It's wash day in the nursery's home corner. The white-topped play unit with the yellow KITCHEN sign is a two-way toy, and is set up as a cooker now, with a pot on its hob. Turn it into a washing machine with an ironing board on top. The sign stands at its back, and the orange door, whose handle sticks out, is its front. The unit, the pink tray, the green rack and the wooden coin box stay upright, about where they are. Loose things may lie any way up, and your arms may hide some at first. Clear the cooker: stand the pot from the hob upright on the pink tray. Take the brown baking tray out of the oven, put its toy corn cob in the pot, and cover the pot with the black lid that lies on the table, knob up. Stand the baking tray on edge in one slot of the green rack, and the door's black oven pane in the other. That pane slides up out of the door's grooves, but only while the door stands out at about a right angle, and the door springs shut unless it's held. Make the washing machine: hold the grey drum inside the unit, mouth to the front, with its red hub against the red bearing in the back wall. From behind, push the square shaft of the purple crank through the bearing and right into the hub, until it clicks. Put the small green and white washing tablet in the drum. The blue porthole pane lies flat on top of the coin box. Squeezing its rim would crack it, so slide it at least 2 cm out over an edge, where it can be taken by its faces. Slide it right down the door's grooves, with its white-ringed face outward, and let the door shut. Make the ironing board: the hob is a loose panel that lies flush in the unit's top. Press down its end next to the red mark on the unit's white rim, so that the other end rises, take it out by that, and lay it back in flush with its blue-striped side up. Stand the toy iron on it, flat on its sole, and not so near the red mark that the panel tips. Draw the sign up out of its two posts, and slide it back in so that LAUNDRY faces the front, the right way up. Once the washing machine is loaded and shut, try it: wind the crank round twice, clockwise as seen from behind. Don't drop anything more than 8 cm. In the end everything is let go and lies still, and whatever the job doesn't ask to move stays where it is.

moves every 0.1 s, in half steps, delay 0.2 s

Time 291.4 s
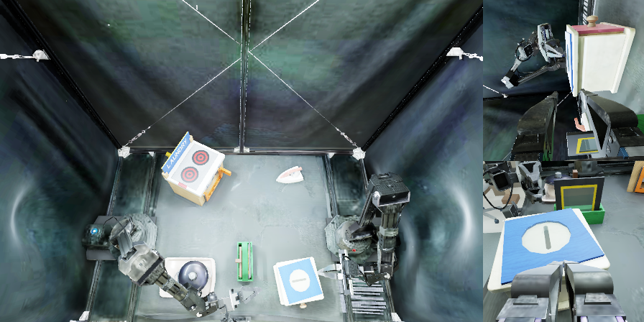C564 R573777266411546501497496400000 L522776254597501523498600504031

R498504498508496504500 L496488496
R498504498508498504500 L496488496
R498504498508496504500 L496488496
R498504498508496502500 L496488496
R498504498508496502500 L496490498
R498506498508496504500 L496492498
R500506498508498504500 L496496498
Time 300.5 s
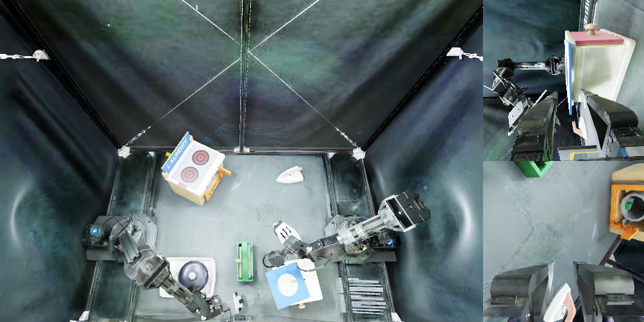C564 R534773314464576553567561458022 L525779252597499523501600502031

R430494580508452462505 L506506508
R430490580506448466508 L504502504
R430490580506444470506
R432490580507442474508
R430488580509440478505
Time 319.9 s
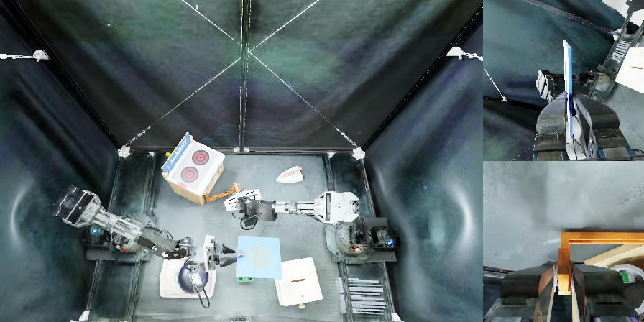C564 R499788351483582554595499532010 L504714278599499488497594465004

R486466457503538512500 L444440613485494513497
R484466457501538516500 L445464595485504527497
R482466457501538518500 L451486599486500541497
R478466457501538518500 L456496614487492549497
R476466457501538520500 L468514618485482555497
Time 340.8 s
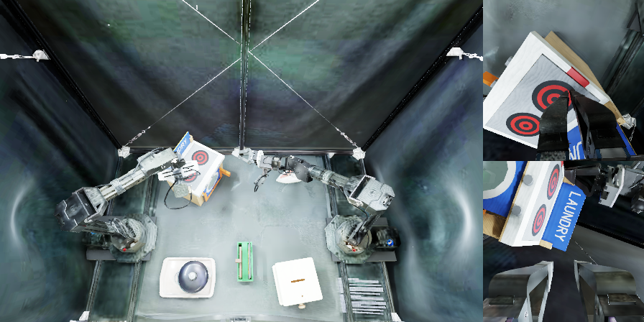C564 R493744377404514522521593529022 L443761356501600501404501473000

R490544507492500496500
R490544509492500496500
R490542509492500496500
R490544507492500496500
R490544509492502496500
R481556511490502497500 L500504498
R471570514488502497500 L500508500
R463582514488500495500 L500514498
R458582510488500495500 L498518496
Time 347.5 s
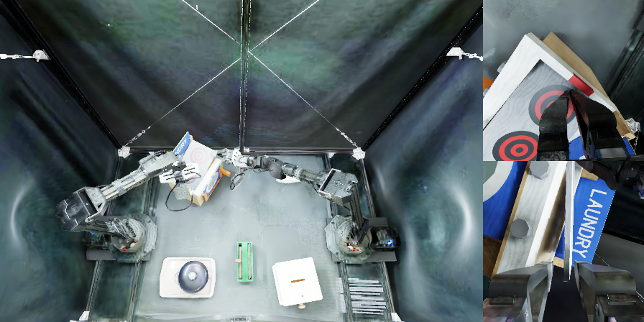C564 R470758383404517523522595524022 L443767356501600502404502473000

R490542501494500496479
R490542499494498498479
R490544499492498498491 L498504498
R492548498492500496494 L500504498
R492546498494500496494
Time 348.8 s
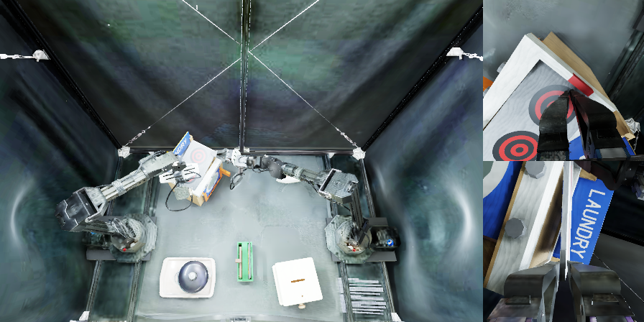C564 R470757383404517523522594525007 L443767356501600502404502473000

R496526498
R496528500
R494524498
R496526500
R496526498
R496526498
R494524498
R494524498
R496526500
R496526498
R496526498
R496526498
R496526498
R496526498
R496522500
R496524498
R496522498
R496522498
R496522498
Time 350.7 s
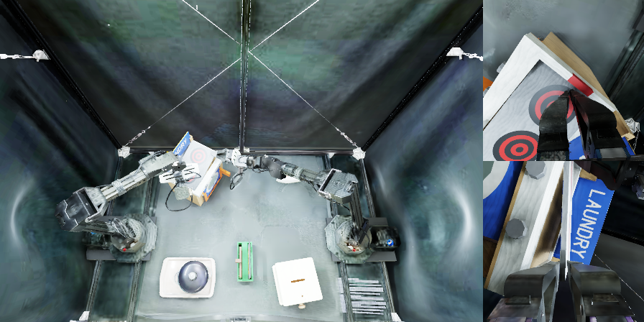C564 R470758383404516523522595524007 L443767356501600502404501473000

R496520500 L500484500
R496520498 L500466498
R496518498 L496440494502510500514
R498520498 L493422490506522498506
R500496498502498498494 L483422477512544495524
R504472496 L474432465516562495520
R508450496 L470442458516570495539
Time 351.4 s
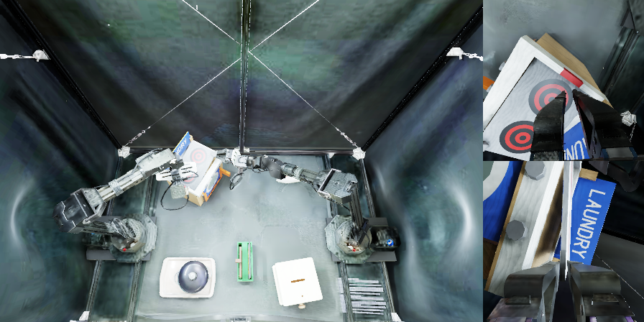C564 R469758383404517522522595523007 L440758354499600502401499485013

R508432494506500500494 L464452454516572497528
R508428494498502504494 L462456454514570497530
R508428492492504508495 L462458454514570499517
R505440484475508519495 L470464462512558499509
R505452476459512526495 L476472469510546499500
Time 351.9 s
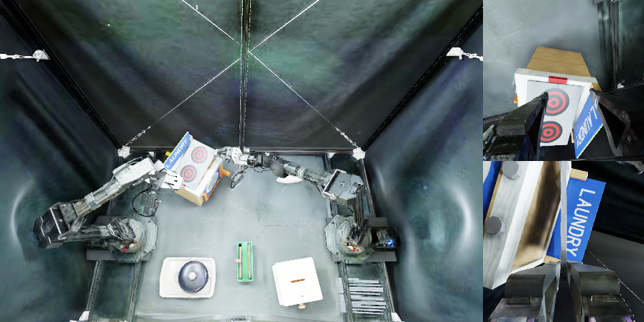C564 R471750382404518523523596518006 L433747344506599513408501540066

R502472468444514531495 L487486483506526500500
R502482466436516533495 L494494492502512500500
R504484468432516536495
R504482470432516536495
R504482470434516536495
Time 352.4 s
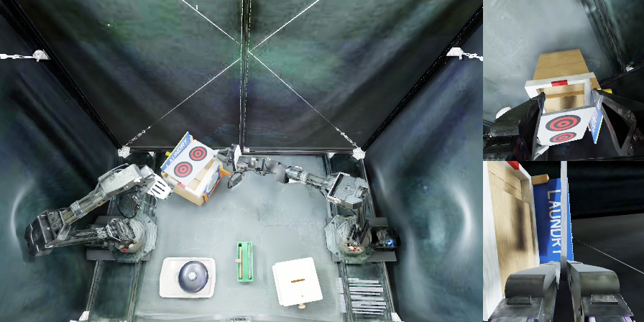C564 R471746377404510528505598482006 L430744341510598516418499557067

R503482472434516538495
R500486470434516538495
R498484470434514538495
R496484470434514540495
R494486470436512539495
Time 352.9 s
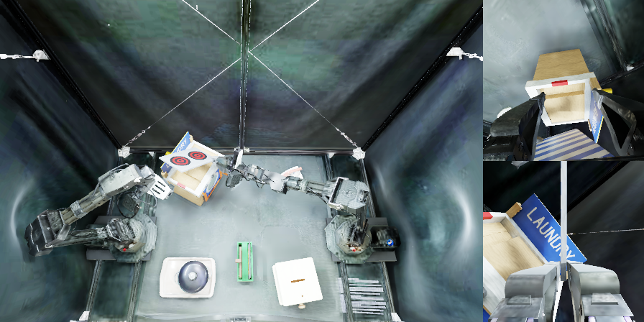C564 R470745370407502538474570433006 L430744341510598516418499557067

R492488470438510539495
R491494472438510539495
R489498475438510539495
R485506475438508537495
R481512475438508537495
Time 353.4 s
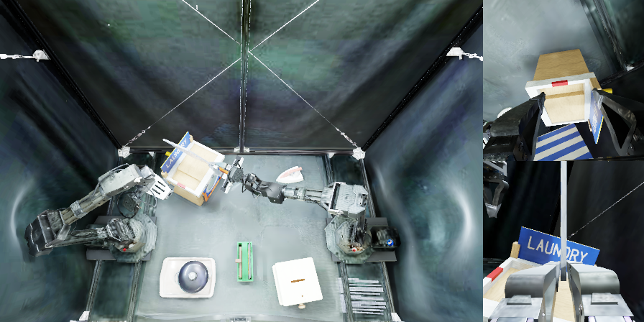C564 R468742363411496546454517413006 L430744341510598516418499558067

R479506475440508537495
R479502477442510539495
R477500475444510537495
R477500477446510535495
R477502477446510535495
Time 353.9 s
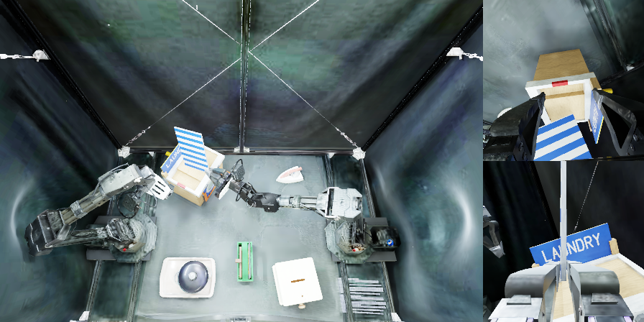C564 R465744358417496555451459423006 L430744341510598516418499558067

R477500479446510535495
R477500481448510533495
R477498481450510531495
R477498481451510529495
R475498479451510529495
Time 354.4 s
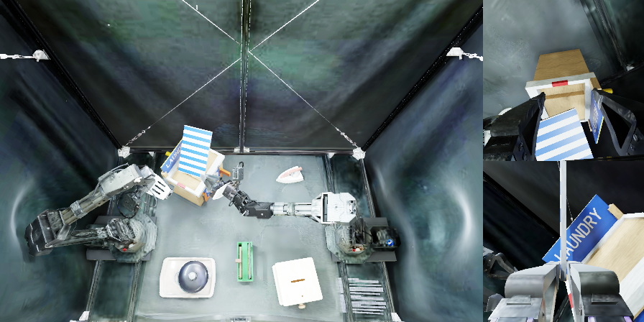C564 R461744353422501563463418456006 L430744341510598516418499558067

R475498481449510529495
R475498479451510529495
R475500481455510526495
R479510485469506518495
R485520491481504511495
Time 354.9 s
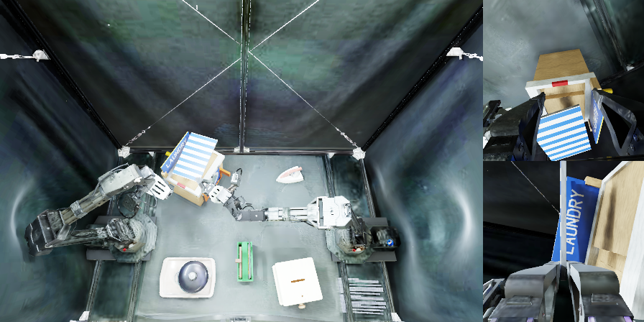C564 R457744350427511567483401498006 L430744341510598516418499558067

R490530497494502504495
R494534498
R494522498508498498495
R496512498510498495495
R498508498510498493495
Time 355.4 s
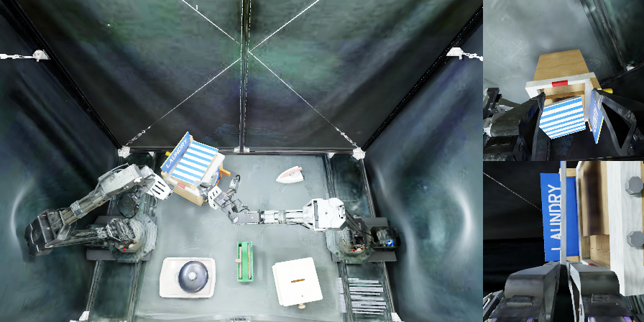C564 R455750349428514568491401511006 L430744341510598516418499558067

R498504498508498496495
R498506496508496496495
R498506496508496494495
R498506496510496493495
R498502498510498493495
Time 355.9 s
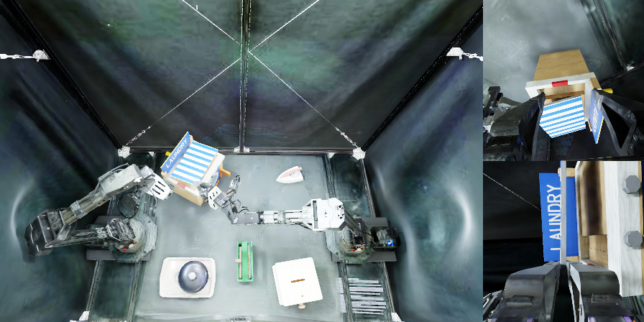C564 R455750349428514567491401511006 L430744341510598516418499558067

R498502498510498493495
R498502498508498494495
R496502498510498493495
R496502498510496495495
R496502496510496495495
R498500498510498495495
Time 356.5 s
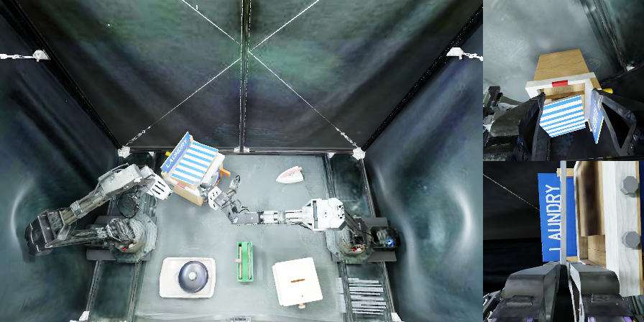C564 R455751349428514568490401510006 L430744341510598516418499558067

R498502498508498494495
R498502498508498494495
R498502498508498494495
R496500496510496495495
R496500496510496495495
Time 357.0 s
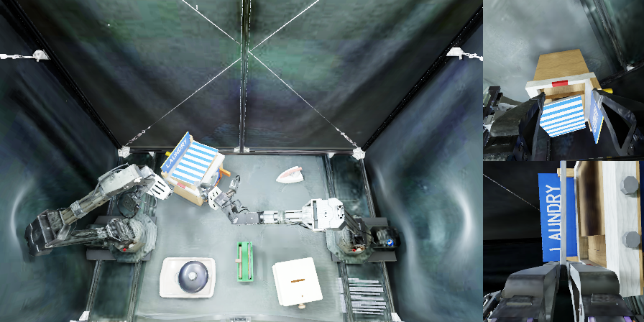C564 R455751349428514568491401511006 L430744341510598516418499558067

R496500496510496495495
R498502498508498494495
R498502498508498494495
R498502498508498494495
R496502496510496495495
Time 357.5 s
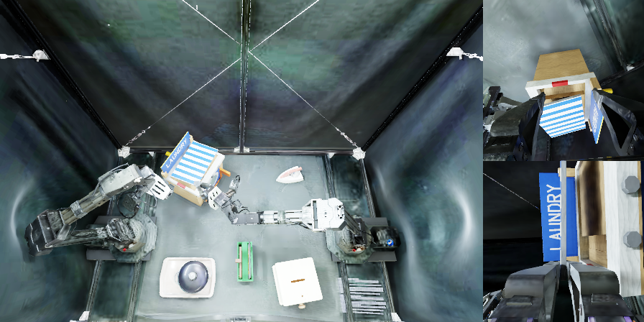C564 R455751349428514568491401511006 L430744341510598516418499558067

R496500496510496495495
R496500496508496496495
R498504498508498494495
R498502498508498494495
R498504498510498493495
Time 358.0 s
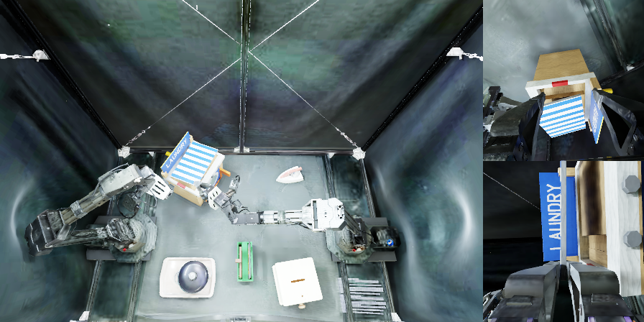C564 R455750349428514567491401511006 L430744341510598516418499558067

R496500498510496495495
R498500498510496495495
R498504498508498494495
R498504498508498494495
R498500498508498494495
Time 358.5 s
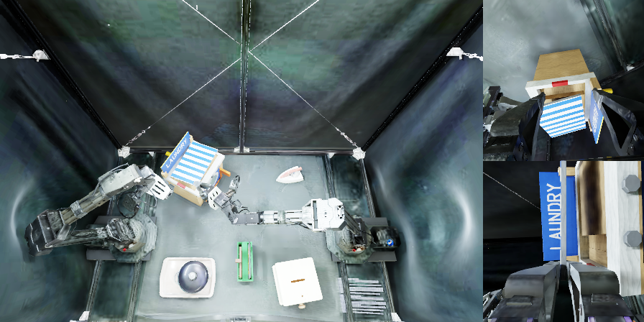C564 R455750349427514567491401510006 L430744341510598516418499558067

R498498498510498495495
R496502498510496493495
R496498498510496495495
R496500498510496495495
R498500498508498496495
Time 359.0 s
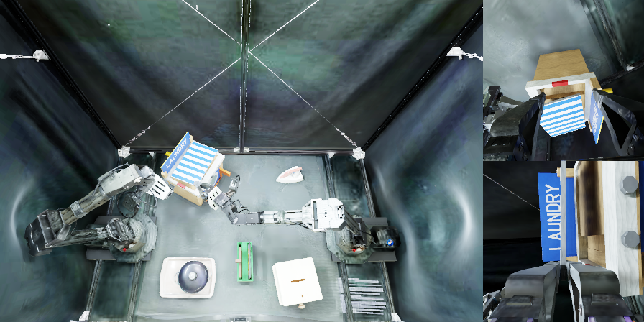C564 R455751349427514567490401510006 L430744341510598516418499558067

R498500500508498496495
R498504498508498494495
R498500498508498496495
R498500498508498496495
R498500498510498495495
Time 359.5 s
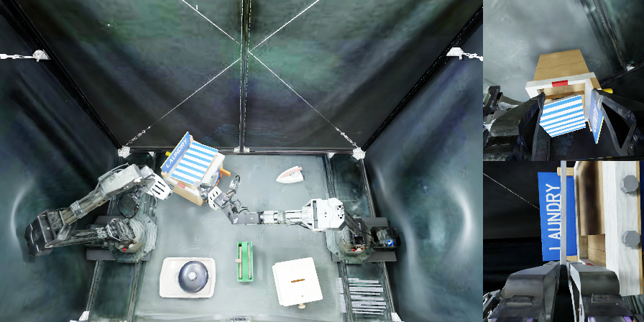C564 R455751349427514567490401511006 L430744341510598516418499558067

R498500498510498495495
R496500498510498495495
R496500496508496496495
R496500496508496496495
R496500496508496496495
R498500498508498496495
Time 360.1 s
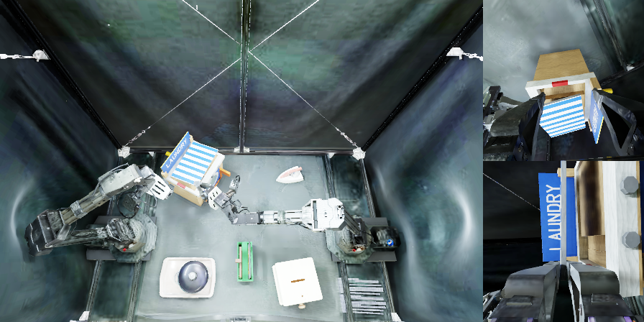C564 R455751349428514567490401510006 L430744341510598516418499558067

R498500498508498496495
R496504498506500492495
R494508498505500488495
R492506496503502486495
R490504495503502486495
R490504495503502488495
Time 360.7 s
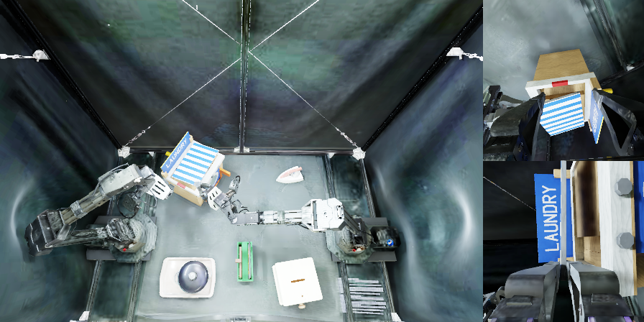C564 R455753349429518568486402512006 L430744341510598516418499558067

R490506497503500490495
R492510498504500492495
R492510498506498494495
R494504498508498496495
R494506500508498496495
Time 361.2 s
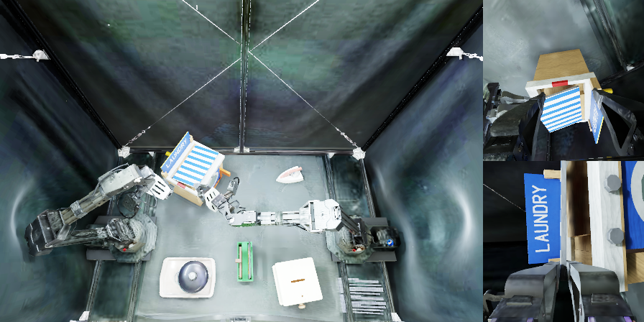C564 R455755349432524569482403516006 L430744341510598516418499558067

R494512498508498496495
R494512498508498496495
R496510498506498496495
R496506500506496496495
R496506500504496496495
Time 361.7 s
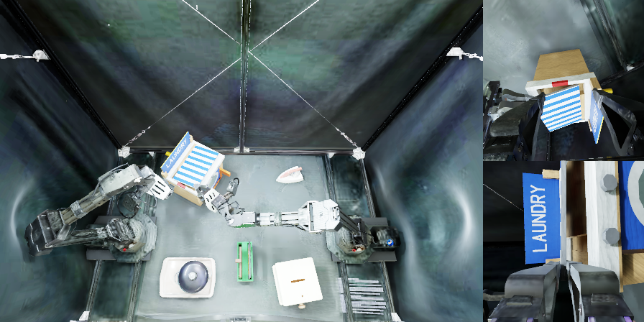C564 R454756349432523570481403514006 L430744341510598516418499558067

R496506500504498498495
R496506502506498496495
R496506500506498496495
R496506500506498496495
R496508500506498496495
R496506500506498496495
R496506500504498496495
R496504500504498498495
R496504500504496498495
R496504500506496496495
R496506500506498496495
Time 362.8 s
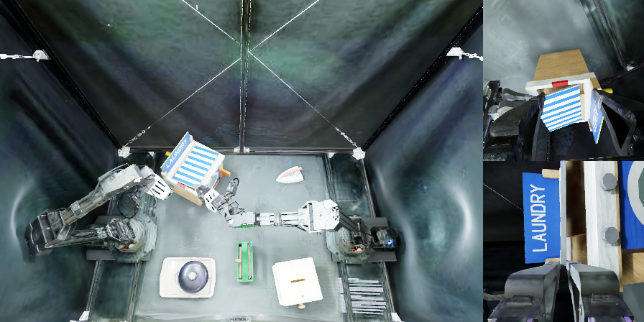C564 R454756349432523570482403514006 L430744341510598516418499558067

R498506500506498496495
R498508502506498496495
R496508500506498496495
R496508500506498496495
R496506500506498496495
R496506500506498496495
R496506500506496496495
R496506500504498496495
R498506502506498496495
R498506500506498496495
R496506500506498496495
R494506504504498496495
R490506503504498496495
R486506505504498496495
R486504507506498496495
R486504509506498496495
R485504511
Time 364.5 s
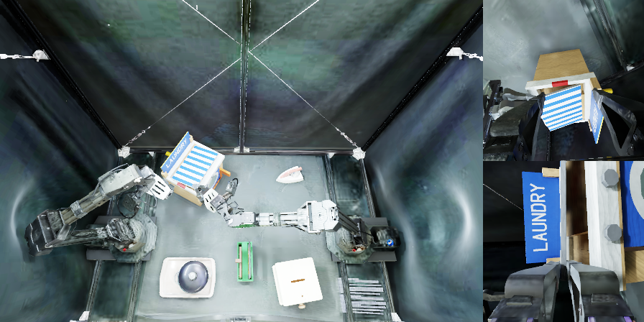C564 R453756349432523570482403515006 L430744341510598516418499558067

R486502509501498490514
R492500508497498482500
R494496508495498480508
R495494512495498480500
R499494516497500486500
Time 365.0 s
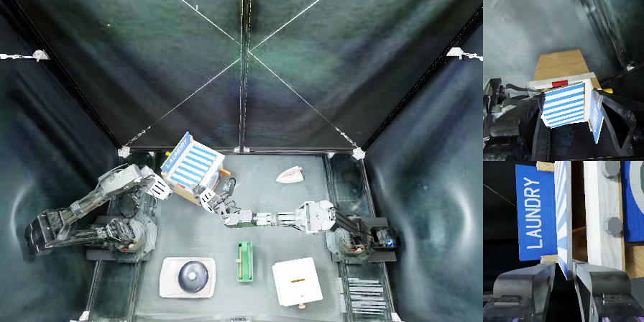C564 R451758348434531568475405518018 L430744341510598516418499558067

R501494522502500492500
R503494524506500496500
R505494526508498498500
R501492526508498498500
R497492524508500496500
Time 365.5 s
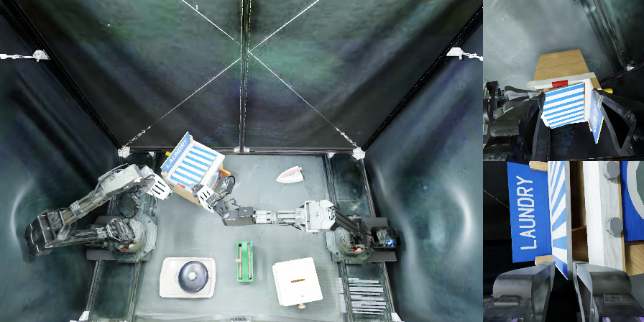C564 R451757349435537567471407522017 L430744341510598516418499558067

R495492522508500496500
R493490520508500498500
R495492520508498498500
R497492520508498498500
R499494518508498496500
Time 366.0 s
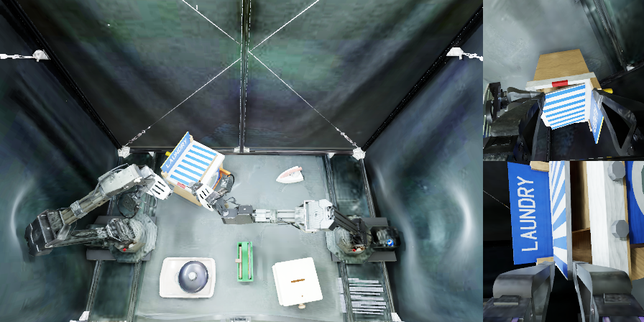C564 R450757350435537567471407523017 L430744341510598516418499558067

R499494518508500496500
R499492518508500498500
R499492516510498497500
R499494516510498497500
R499496516508498496500
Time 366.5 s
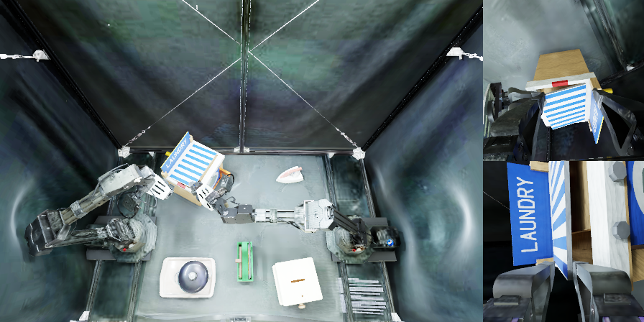C564 R450757350435537567471407522017 L430744341510598516418499558067

R499496514508498496500
R501494516508500498500
R499494514508500498500
R499494514508498498500
R499494514508498498500
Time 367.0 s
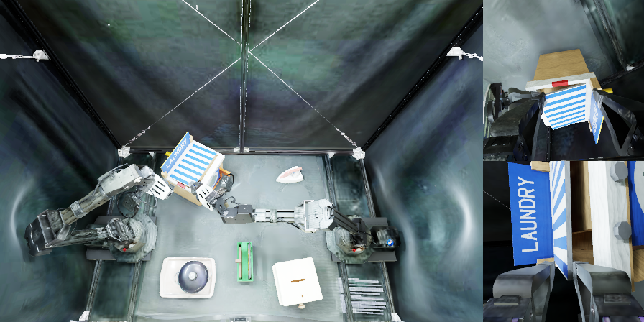C564 R450757350435536567471407522017 L430744341510598516418499558067

R499494514508498498500
R499494514508498498500
R499494514508498498500
R501494514508500498500
R501494514508500498500
R501496514508498496500
R499496514508498496500
R499496514508498496500
R499494514508498498500
R499492514508498498500
R499494514508498498500
R501494514508500498500
R499492514499492490500
R497494512491484484500
R495488514485480483504
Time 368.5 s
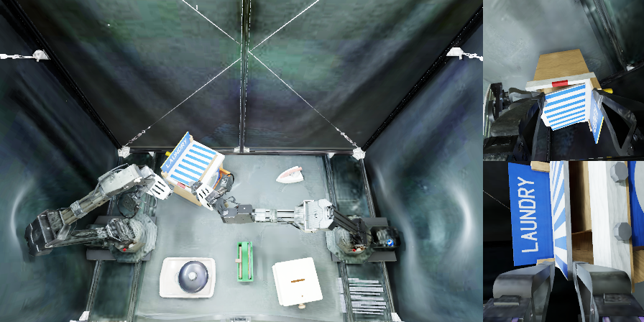C564 R450758350435539566468408523017 L430744341510598516418499558067

R495478518481482485500
R497474514479482485506
R497474512479482485500
R495476512479482485500
R495484514479482483500
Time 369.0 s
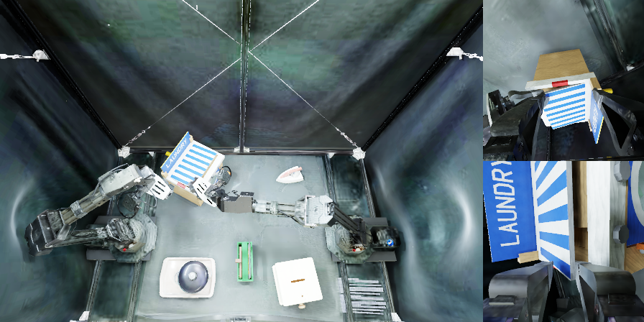C564 R449759350434558548451419532023 L430744341510598516418499558067

R497492514481482483505
R501494514483484485505
R509488512492490492500
R514482505
R518478501
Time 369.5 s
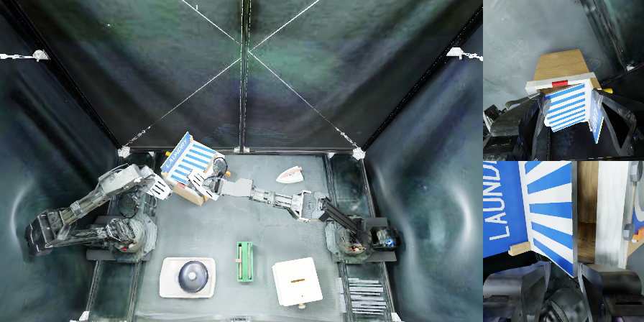C564 R449758349438572530438431537027 L430744341510598516418499558067

R522464501506498504500
R524456497508498506500
R524456495508498504500
R539450488510496503500
R553448477510494503500
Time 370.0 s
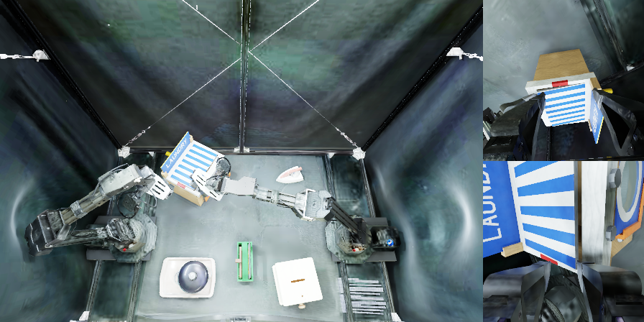C564 R453758348439574529437433539028 L430744341510598516418499558067

R568462494528482501500
R575482514546472498500
R584500532558462495500
R588506539564458495500
R596510545566454495500
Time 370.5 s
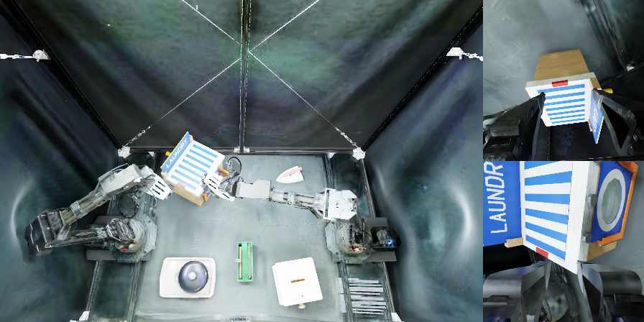C564 R465754345436570533433429522028 L430744341510598516418499558067

R601512551568452494500
R607516550566450495505
R609522548566450493505
R615526546566448495505
R616530542566446495500
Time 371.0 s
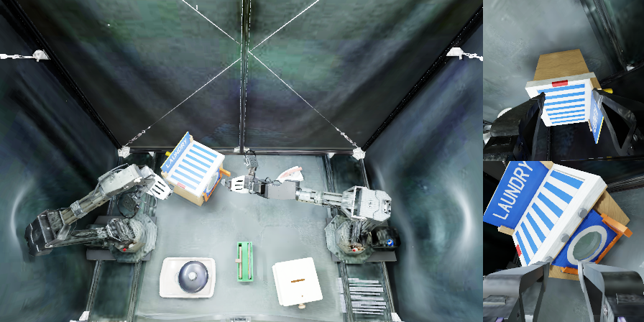C564 R488758354425554538434436461032 L430744341510598516418499558067

R624534544564446495500
R628536543560448495500
R637542545554448495505
R638544543550450495505
R640546539542452498505
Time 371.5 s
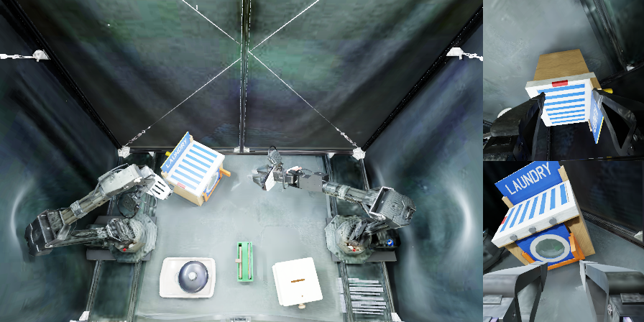C564 R515763364413540528458467415035 L430744341510598516418499558067

R640548537536454502500
R640552533526454507500
R642552533519452513500
R638546535517450523500
R638542537516448529500
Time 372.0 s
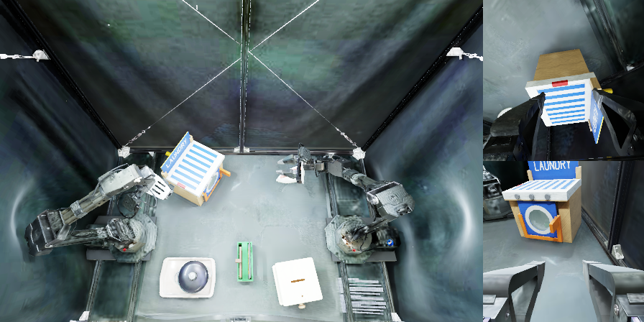C564 R546771373405531507491494401040 L430744341510598516418499558067

R591548521509464522500
R544554506503482512500
R508540494498492506500
R502522492498494504500
R502510494
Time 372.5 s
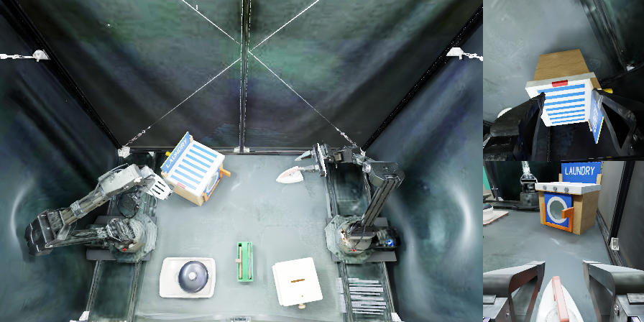C564 R563779379403520489512502401040 L430744341510598516418499558067

R502508494
R502506494
R502506494
R500506494
R500506496
R502506496
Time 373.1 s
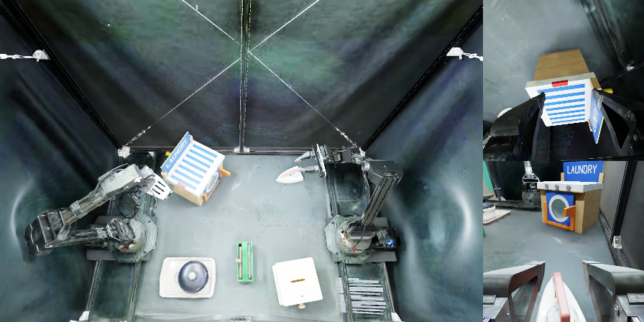C564 R563780379403519487514502401040 L430744341510598516418499558067

R502504496
R500504496
R500504496
R500504498
R500504498
R500504498
R500504496
R500504496
R500502496
R502504496
R502504496
R502502498
hold
